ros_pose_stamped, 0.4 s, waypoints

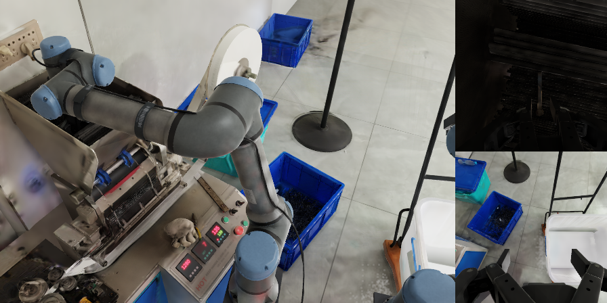R 373 -278 521, 49 1 -87, 2 -100 0, 88. L 202 819 422, -5 2 -100, 99 -12 -5, 30. Camera -536 168 1212, 69 17 -70, 24 -97 0
right_pose: {position: {x: 0.3727, y: -0.2785, z: 0.5214}, orientation: {x: -0.968, y: -0.012, z: -0.252, w: 0.002}}
right_gripper: {position: 0.0876}
left_pose: {position: {x: 0.2022, y: 0.8192, z: 0.4218}, orientation: {x: -0.747, y: -0.664, z: 0.013, w: 0.022}}
left_gripper: {position: 0.0298}

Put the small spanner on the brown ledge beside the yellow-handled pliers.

left_pose: {position: {x: 0.2014, y: 0.8186, z: 0.3981}, orientation: {x: -0.750, y: -0.660, z: 0.017, w: 0.024}}
left_gripper: {position: 0.0296}
